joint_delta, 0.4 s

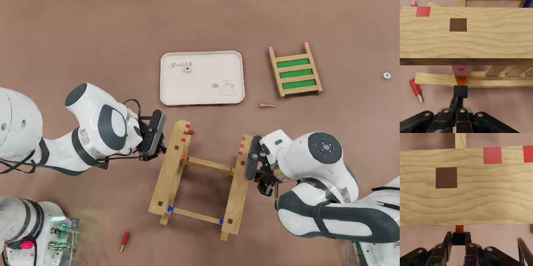R joints 14 -14 68 -164 53 167 -42, 124 -155 95, 5 21 -98, 97 -25 0, 19. L joints -61 1 1 -154 -81 160 122, 210 141 95, -13 -47 -88, -96 28 0, 0. Camera -82 7 1034, 35 2 -94, -1 -100 -2

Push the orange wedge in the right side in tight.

R499496503496498502504481 L501502500500498499503500
